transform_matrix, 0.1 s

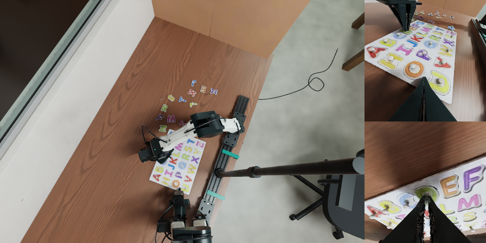R 302 27 22, -3 -2 -100, -30 -95 3, 8. L 155 165 19, 34 -81 -47, -89 -44 13, 0. Camera 166 119 1115, 11 -27 -96, -92 -39 0
right matrix: 0.952 -0.304 -0.028 0.302 -0.304 -0.952 -0.020 0.027 -0.021 0.027 -0.999 0.022; gripper: 0.008
left matrix: 0.316 -0.887 0.336 0.155 -0.376 -0.442 -0.814 0.165 0.871 0.131 -0.473 0.019; gripper: 0.000

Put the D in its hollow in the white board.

right matrix: 0.952 -0.305 0.007 0.310 -0.305 -0.952 -0.014 0.030 0.011 0.011 -1.000 0.018; gripper: 0.000
left matrix: 0.366 -0.882 0.296 0.148 -0.468 -0.450 -0.761 0.174 0.804 0.140 -0.577 0.001
